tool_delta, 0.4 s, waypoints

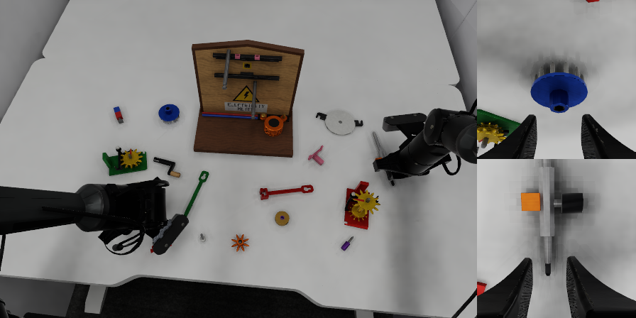R 348 660 348, 4 99 15, 99 -6 9, 24. L -219 639 250, -41 86 30, -60 0 -80, 32. Camera 702, 0 87 50, 100 0 0

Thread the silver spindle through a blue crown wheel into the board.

R504498529500502499499 L500500500500500500501
